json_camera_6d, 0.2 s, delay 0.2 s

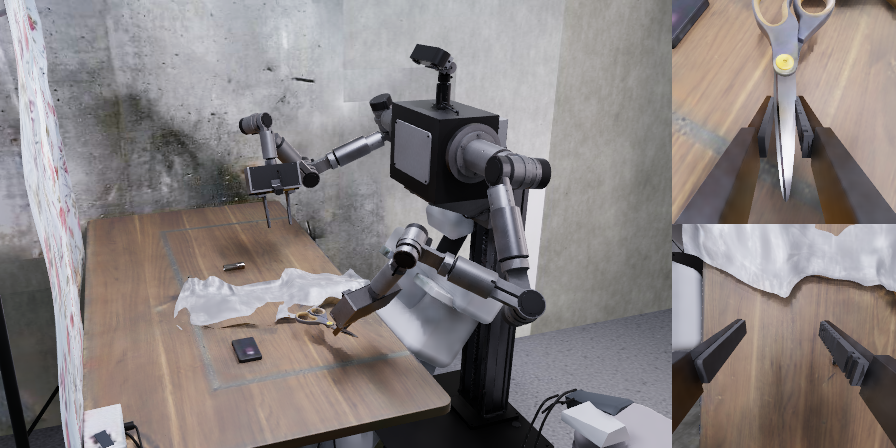R -170 -6 1983, 14 99 3, -93 14 -35, 60. L 10 253 1574, -44 60 67, 71 -23 67, 16. Camera 836, 0 -94 -34
{"right": {"position": [-0.170, -0.006, 1.983], "rotation": [0.351, -0.026, -0.936, -0.925, 0.143, -0.351], "gripper": 0.060}, "left": {"position": [0.010, 0.253, 1.574], "rotation": [-0.557, -0.767, 0.319, 0.705, -0.233, 0.670], "gripper": 0.016}}

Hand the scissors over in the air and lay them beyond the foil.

{"right": {"position": [-0.169, -0.004, 1.983], "rotation": [0.356, -0.025, -0.934, -0.923, 0.148, -0.355], "gripper": 0.059}, "left": {"position": [0.018, 0.296, 1.576], "rotation": [-0.557, -0.767, 0.319, 0.707, -0.236, 0.667], "gripper": 0.000}}
